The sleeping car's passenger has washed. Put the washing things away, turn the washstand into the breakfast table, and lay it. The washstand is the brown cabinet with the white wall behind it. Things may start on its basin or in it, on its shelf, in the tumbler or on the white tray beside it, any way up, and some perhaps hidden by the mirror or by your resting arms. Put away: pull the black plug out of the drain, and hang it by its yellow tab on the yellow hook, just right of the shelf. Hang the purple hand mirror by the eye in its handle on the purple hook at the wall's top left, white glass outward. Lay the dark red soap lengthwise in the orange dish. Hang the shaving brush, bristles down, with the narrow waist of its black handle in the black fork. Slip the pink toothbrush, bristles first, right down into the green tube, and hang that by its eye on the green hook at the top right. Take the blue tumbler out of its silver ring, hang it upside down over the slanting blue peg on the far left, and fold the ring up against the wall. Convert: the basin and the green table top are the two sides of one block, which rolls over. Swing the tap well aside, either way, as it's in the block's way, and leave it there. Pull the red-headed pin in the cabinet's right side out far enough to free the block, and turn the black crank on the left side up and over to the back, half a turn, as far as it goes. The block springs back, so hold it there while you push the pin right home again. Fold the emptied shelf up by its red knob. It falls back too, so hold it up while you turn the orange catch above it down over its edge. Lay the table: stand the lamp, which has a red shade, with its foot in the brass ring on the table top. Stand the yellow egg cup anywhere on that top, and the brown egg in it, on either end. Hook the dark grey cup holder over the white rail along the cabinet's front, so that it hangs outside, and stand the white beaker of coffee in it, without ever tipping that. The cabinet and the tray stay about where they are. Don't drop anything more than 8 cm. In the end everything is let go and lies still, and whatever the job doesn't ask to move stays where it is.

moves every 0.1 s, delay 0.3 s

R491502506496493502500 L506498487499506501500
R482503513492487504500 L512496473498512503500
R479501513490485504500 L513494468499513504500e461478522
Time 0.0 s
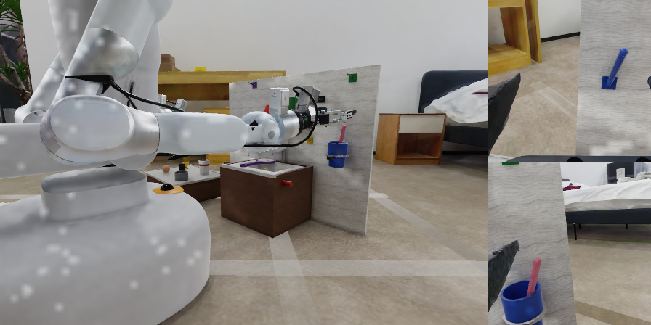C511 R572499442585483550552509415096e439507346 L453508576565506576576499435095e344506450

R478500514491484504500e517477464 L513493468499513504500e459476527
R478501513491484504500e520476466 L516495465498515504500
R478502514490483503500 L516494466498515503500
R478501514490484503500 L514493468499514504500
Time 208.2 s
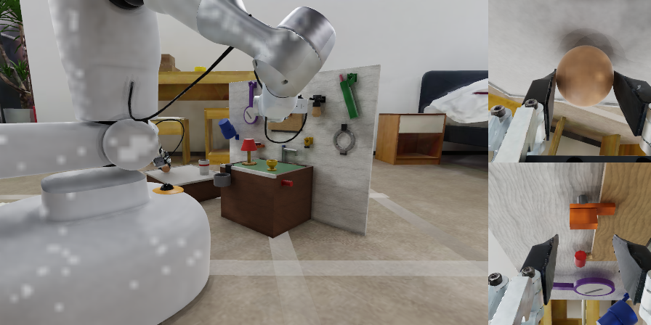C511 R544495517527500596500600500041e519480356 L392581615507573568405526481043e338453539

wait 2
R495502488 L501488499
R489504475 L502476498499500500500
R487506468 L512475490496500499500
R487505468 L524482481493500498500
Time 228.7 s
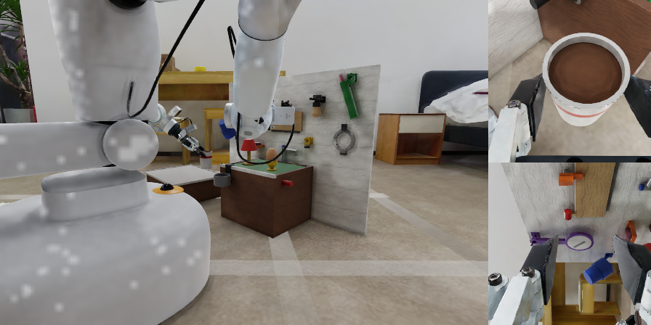C511 R526502473527500596500600500041e510454326 L461550544576565498496501400057e333446537

L512491463500500500490
L514491464
L516490464
L519490467
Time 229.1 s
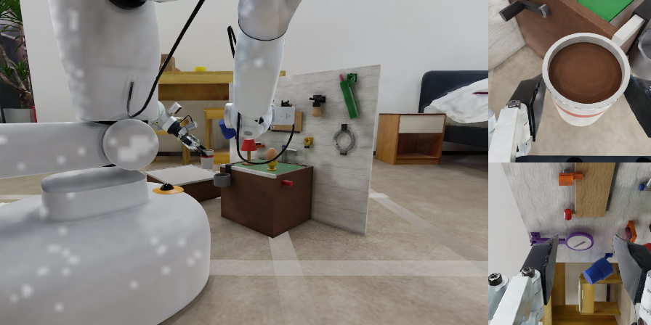C511 R526502473527500596500600500041e510454326 L465547531575566499498501400057e333448536

L521490468499500498490
L522492472e503537488
L520494477e504535488
L517494484500499499490
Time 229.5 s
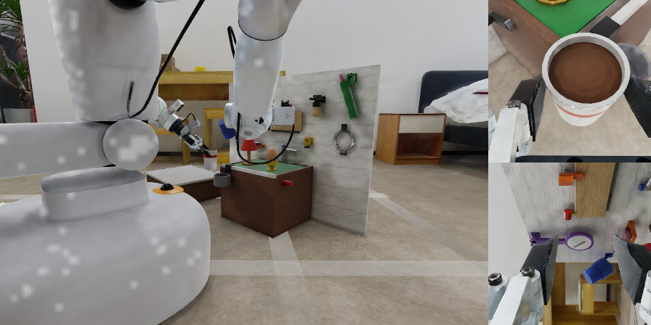C511 R526502473527500596500600500041e510454326 L470545520575566499498501400057e333455534

L511495491
L509495491
L509496492
L509496491
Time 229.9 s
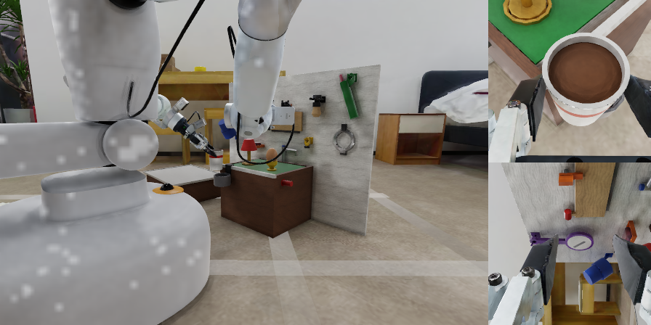C511 R526502473527500596500600500041e510454326 L476544511575566499499500400057e334467531

L508496493
L507497494
L508497494
L507497494e507504503
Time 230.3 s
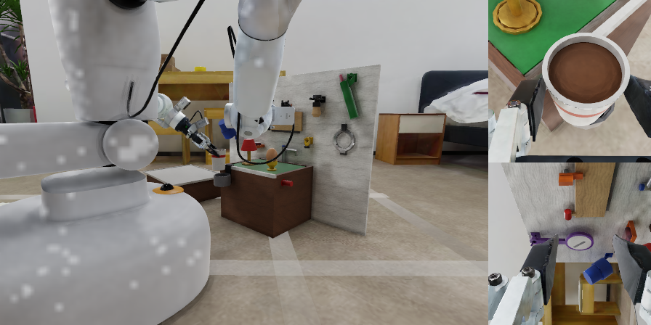C511 R526502473527500596500600500041e510454326 L479543508575566499499500400057e336472529

L507496495e507502505
L504497496
L502498498
L502498499
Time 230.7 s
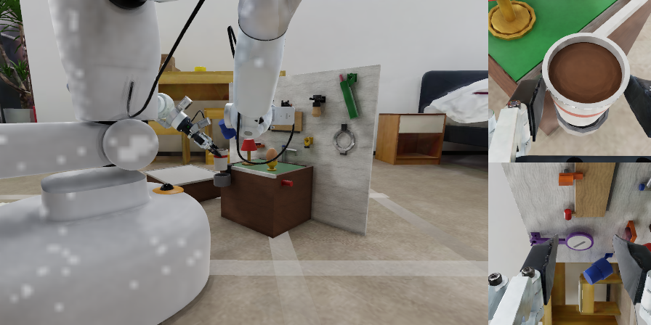C511 R526502473527500596500600500041e510454326 L481543506576565499499500400057e338474529

L502498499
L502498499
L501498500
L501498500
hold
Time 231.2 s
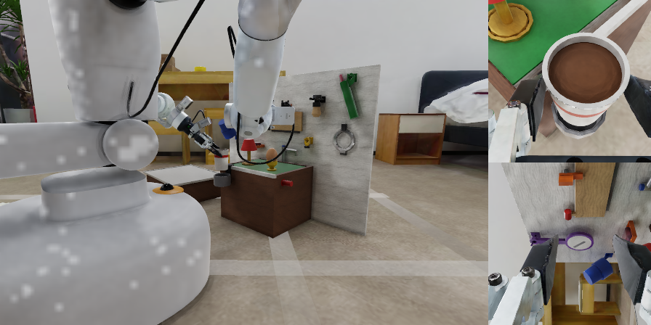C511 R526502473527500596500600500041e510454326 L482543506576565499499500400057e338474530

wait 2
L501503501
L502505501
L500509501
L499509501
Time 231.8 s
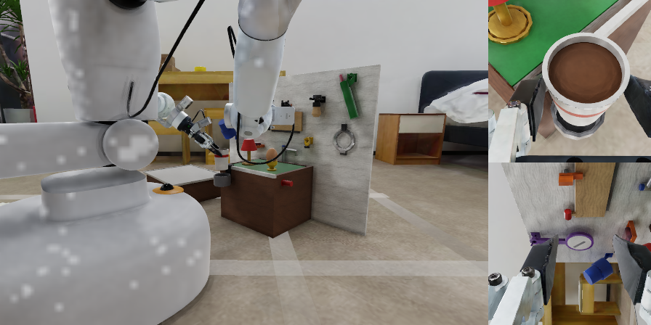C511 R526502473527500596500600500041e510454326 L482542506576565499498501400057e339474530

L499510500
L499508499
L499508499
L499509500e503498504
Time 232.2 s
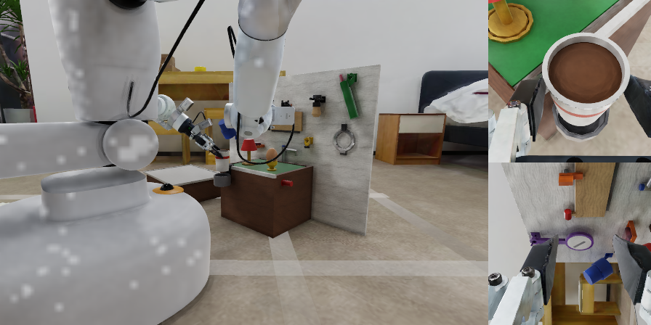C511 R526502473527500596500600500041e510454326 L483544506576565499498501400057e339475530

L498510500e504498504
L498508501
L498508501
L499508501
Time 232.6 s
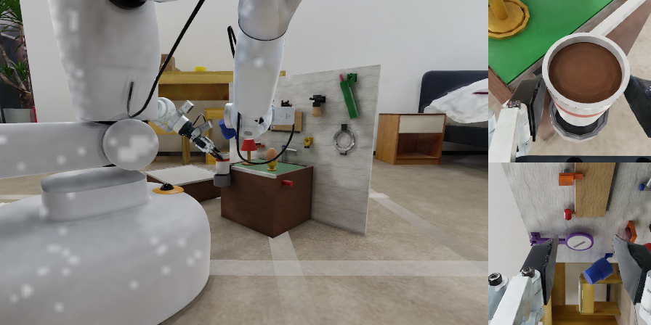C511 R526502473527500596500600500041e510454326 L483547506576564499498500400057e340476530

L499510500
L499508499
L499508499
L499509500
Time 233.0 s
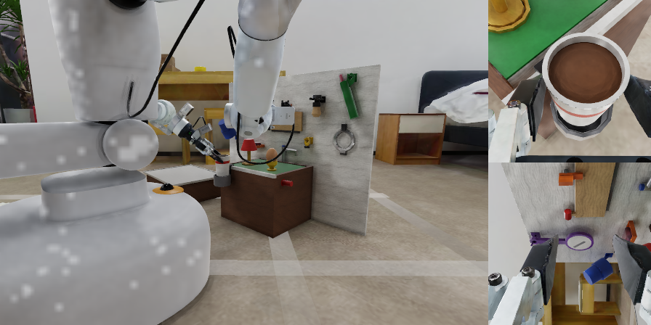C511 R526502473527500596500600500041e510454326 L483550506576565499498501400057e340476530

L498510500
L498508500
L498508500
L499509500
